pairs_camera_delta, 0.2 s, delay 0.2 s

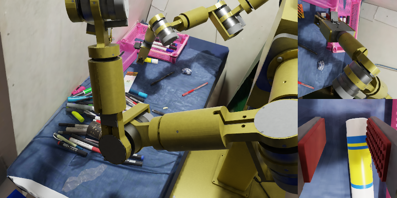R -37 -198 1310, -19 26 95, 33 -89 31, 35. L -111 -233 828, 6 -17 98, 16 -97 -18, 82. Camera 865, 0 -67 -74

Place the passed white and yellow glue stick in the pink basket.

R: position x=-1 y=+4 z=-2 rotation rx=-0.6 ry=+0.3 rz=+0.1 grip=-1 | L: position x=+0 y=+0 z=+0 grip=+1
